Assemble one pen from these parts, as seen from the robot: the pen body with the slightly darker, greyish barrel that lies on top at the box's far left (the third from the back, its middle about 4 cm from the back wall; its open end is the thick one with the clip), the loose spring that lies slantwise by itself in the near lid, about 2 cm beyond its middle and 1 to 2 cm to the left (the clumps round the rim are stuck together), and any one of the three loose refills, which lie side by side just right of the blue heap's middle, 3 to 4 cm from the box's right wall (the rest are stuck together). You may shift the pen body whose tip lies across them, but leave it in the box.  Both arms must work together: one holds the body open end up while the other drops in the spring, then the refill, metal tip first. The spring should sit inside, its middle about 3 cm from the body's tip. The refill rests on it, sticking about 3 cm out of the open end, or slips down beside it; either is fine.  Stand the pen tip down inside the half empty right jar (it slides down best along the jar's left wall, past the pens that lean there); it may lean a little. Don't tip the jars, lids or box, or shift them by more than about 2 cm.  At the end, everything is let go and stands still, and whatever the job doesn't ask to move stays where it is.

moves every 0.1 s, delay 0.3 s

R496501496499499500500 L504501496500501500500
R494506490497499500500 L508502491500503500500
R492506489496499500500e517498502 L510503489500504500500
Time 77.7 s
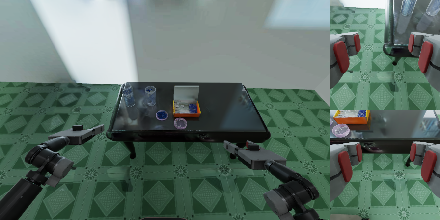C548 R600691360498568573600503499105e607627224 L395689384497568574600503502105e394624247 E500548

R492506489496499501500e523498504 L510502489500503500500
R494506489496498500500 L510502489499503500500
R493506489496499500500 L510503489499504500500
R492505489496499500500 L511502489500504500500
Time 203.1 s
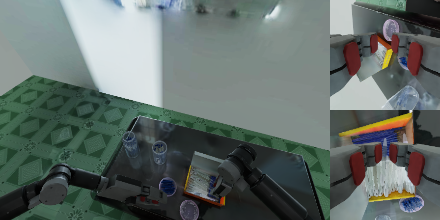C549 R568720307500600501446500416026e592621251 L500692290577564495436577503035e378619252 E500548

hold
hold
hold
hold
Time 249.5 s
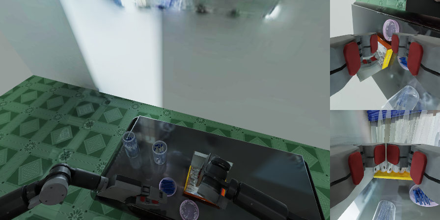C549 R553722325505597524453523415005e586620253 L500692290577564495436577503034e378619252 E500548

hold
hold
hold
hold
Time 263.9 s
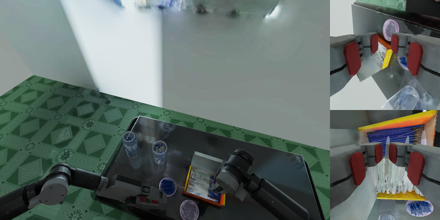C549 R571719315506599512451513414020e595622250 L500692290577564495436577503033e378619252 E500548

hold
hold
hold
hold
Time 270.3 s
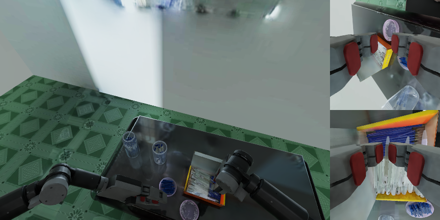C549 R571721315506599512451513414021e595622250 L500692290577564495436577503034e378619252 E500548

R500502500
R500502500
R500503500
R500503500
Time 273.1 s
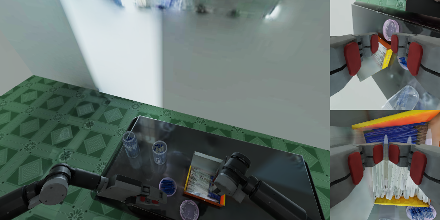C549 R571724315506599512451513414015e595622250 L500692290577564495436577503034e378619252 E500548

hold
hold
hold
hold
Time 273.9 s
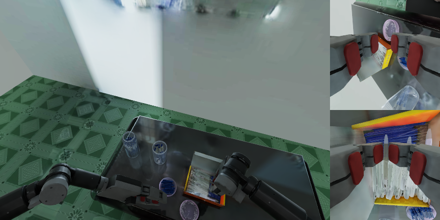C549 R571724315506599512451513414015e595622250 L500692290577564495436577503033e378619252 E500548

hold
hold
hold
hold
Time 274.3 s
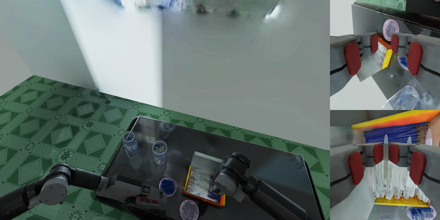C549 R571724315506599512451513414015e595622250 L500692290577564495436577503033e378619252 E500548

hold
hold
hold
hold
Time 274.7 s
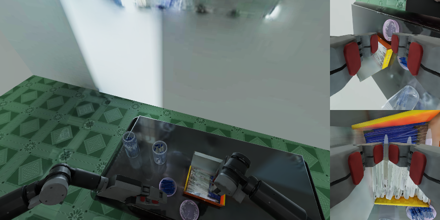C549 R571724315506599512451513414015e595622250 L500692290577564495436577503032e378619252 E500548

hold
hold
hold
hold
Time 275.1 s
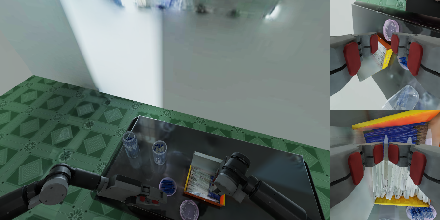C549 R571724315506599512451513414015e595622250 L500692290577564495436577503033e378619252 E500548

hold
hold
hold
hold
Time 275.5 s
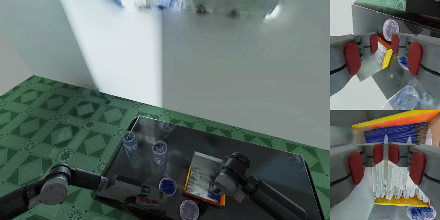C549 R571724315506599512451513414015e595622250 L500692290577564495436577503034e378619252 E500548

hold
hold
hold
hold
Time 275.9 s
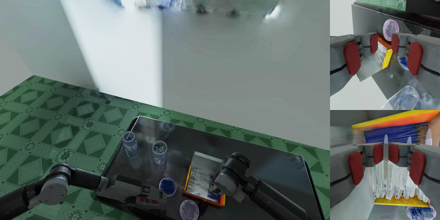C549 R571724315506599512451513414015e595622250 L500692290577564495436577503034e378619252 E500548

hold
hold
hold
hold
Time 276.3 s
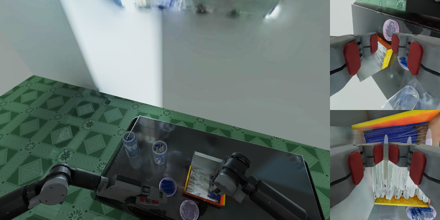C549 R571724315506599512451513414015e595622250 L500692290577564495436577503034e378619252 E500548

hold
R500501500500500500496
hold
R500500500500500500505
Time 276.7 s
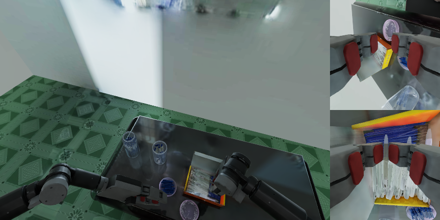C549 R571724315506599512451513414015e595622250 L500692290577564495436577503035e378619252 E500548

hold
hold
R500501498
hold
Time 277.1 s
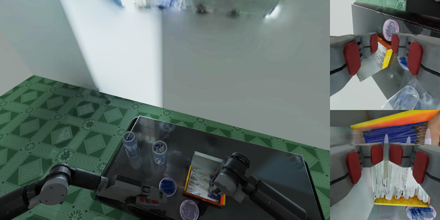C549 R571724315506599512451513414009e595622250 L500692290577564495436577503035e378619252 E500548

hold
hold
hold
hold
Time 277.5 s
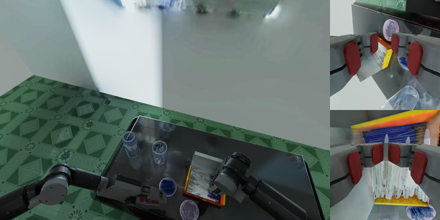C549 R571724315506599512451513414009e595622250 L500692290577564495436577503035e378619252 E500548

hold
hold
hold
hold
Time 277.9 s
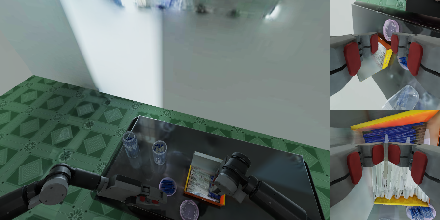C549 R571724315506599512451513414009e595622250 L500692290577564495436577503035e378619252 E500548

hold
hold
hold
hold
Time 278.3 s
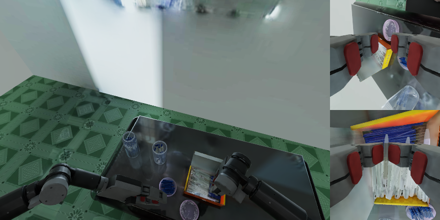C549 R571724315506599512451513414009e595622250 L500692290577564495436577503035e378619252 E500548

hold
hold
hold
hold
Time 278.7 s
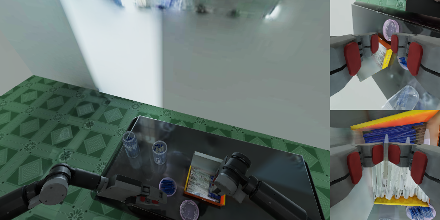C549 R571724315506599512451513414009e595622250 L500692290577564495436577503033e378619252 E500548

hold
hold
hold
hold
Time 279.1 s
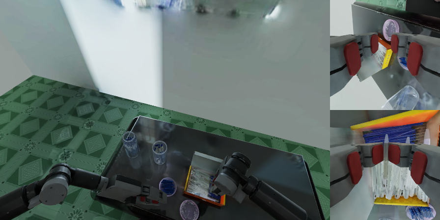C549 R571724315506599512451513414009e595622250 L500692290577564495436577503033e378619252 E500548

hold
hold
hold
hold
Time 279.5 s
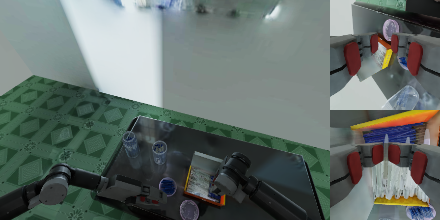C549 R571724315506599512451513414009e595622250 L500692290577564495436577503033e378619252 E500548

hold
hold
hold
hold
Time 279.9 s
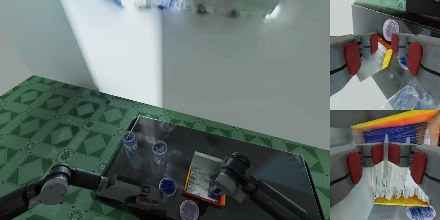C549 R571724315506599512451513414009e595622250 L500692290577564495436577503033e378619252 E500548

hold
hold
hold
hold
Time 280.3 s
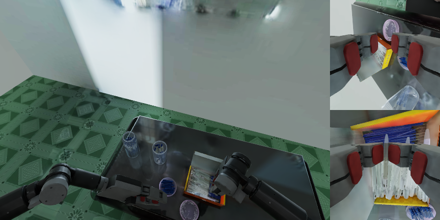C549 R571724315506599512451513414009e595622250 L500692290577564495436577503033e378619252 E500548

hold
hold
hold
hold
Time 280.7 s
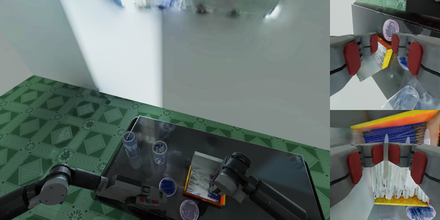C549 R571724315506599512451513414009e595622250 L500692290577564495436577503033e378619252 E500548

hold
hold
hold
hold
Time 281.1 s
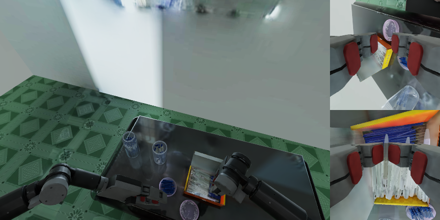C549 R571724315506599512451513414009e595622250 L500692290577564495436577503034e378619252 E500548

hold
hold
hold
hold
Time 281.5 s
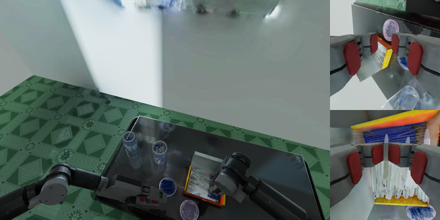C549 R571724315506599512451513414009e595622250 L500692290577564495436577503034e378619252 E500548

hold
hold
hold
R499495500
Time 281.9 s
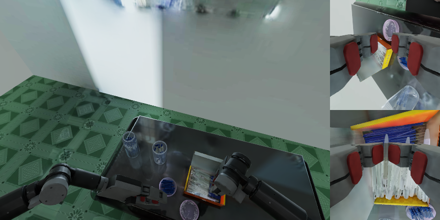C549 R571724315506599512451513414009e595622250 L500692290577564495436577503035e378619252 E500548

R499490499
R499489499
R499489499
R499488499
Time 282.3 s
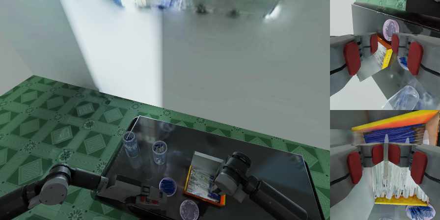C549 R571722314506599511451513414009e595622250 L500692290577564495436577503035e378619252 E500548

R499488498
R497484493
R495479488
R493478487
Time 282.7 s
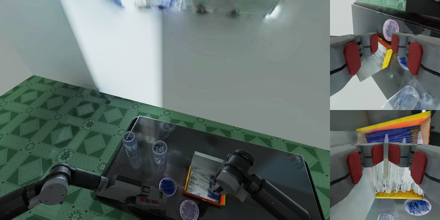C549 R571718313506599511451513414009e594622250 L500692290577564495436577503035e378619252 E500548

R493477486
R496487492
R498497498
hold
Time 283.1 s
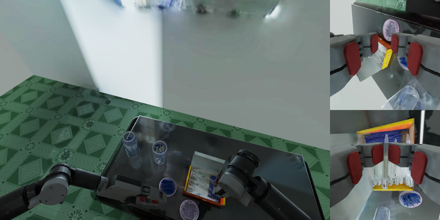C549 R569707308506599511451513414009e593623247 L500692290577564495436577503035e378619252 E500548

hold
hold
hold
hold
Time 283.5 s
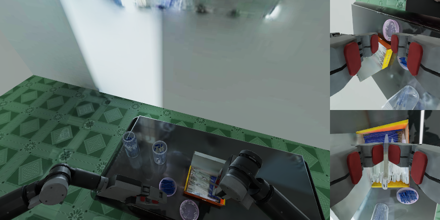C549 R568707307506599511451513413009e592623246 L500692290577564495436577503035e378619252 E500548

hold
hold
hold
hold
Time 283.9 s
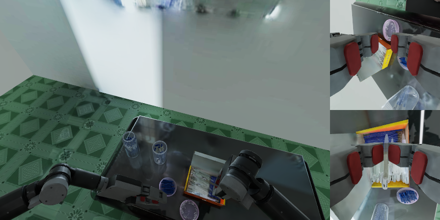C549 R568707307506599511451513414009e592623246 L500692290577564495436577503034e378619252 E500548

hold
hold
hold
hold
